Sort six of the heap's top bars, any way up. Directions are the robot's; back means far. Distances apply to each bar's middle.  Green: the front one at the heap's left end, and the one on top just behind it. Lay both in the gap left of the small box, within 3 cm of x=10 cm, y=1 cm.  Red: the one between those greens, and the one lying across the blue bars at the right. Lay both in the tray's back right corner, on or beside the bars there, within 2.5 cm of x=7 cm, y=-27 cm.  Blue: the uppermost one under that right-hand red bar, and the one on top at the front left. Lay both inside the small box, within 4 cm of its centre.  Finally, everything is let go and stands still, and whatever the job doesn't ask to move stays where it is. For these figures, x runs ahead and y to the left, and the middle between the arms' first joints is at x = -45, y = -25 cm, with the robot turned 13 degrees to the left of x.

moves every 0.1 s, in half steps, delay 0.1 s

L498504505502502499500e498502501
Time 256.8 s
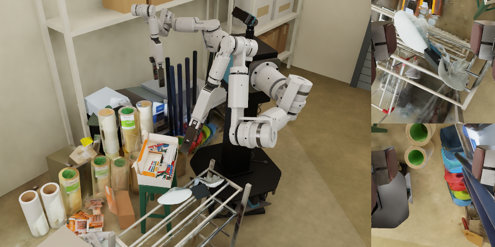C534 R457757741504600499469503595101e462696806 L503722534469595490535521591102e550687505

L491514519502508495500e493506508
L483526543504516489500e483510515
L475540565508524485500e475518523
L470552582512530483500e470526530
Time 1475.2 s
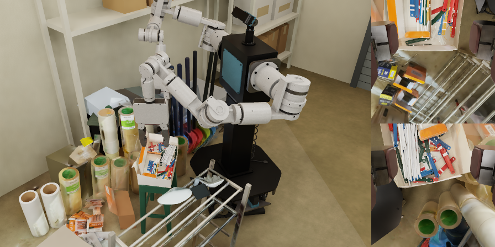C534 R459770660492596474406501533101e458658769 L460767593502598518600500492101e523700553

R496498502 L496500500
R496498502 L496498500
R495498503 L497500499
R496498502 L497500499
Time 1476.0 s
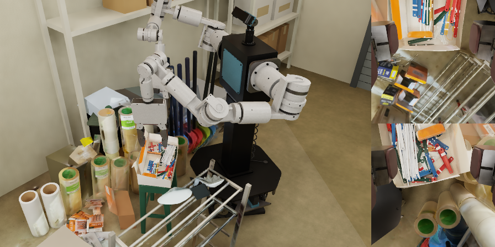C534 R458769660492596475406501534101e458658769 L459767593501598518600500492101e523699553

hold
hold
hold
hold
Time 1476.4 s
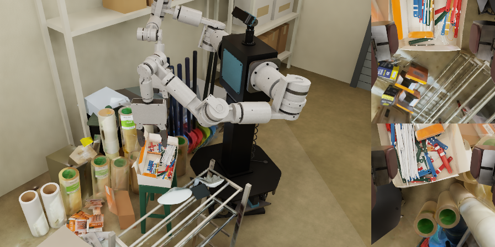C534 R457769660492596475406501534101e458658769 L458767593501598519600500492101e523699553

hold
hold
hold
hold
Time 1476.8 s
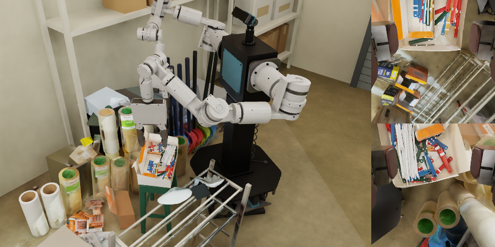C534 R457769660492596475406501534101e458658769 L458767593501598519600500492101e523699553

hold
hold
hold
hold
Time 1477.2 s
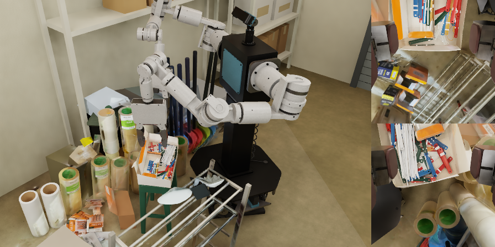C534 R457769660492596475406501534101e458658769 L458767593501598519600500492101e523699553

hold
hold
hold
hold
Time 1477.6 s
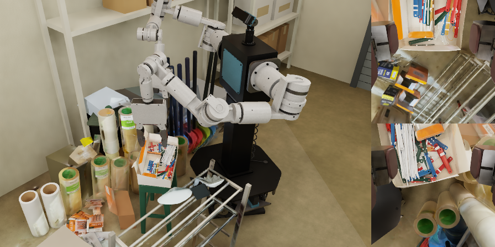C534 R457769660492596475406501534101e458658769 L458767593501598519600500492101e523699553

done
